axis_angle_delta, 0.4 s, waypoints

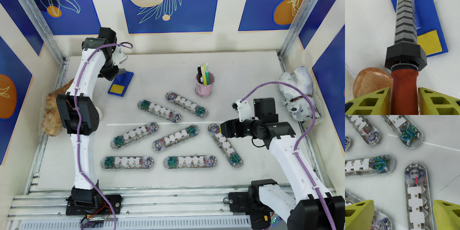R 254 -213 145, 48 46 -75, 38 -87 -30, 59. L 513 280 157, 32 21 -92, -58 -73 -37, 25. Camera -164 -6 956, 50 1 -86, -2 -100 -2

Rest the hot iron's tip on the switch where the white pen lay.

right position: 0.0 0.0 0.0; rotation: 0.33 0.43 0.84 0.2; gripper: 6.0
left position: -0.3 -0.4 -0.3; rotation: -0.57 0.80 -0.17 1.0; gripper: 0.0
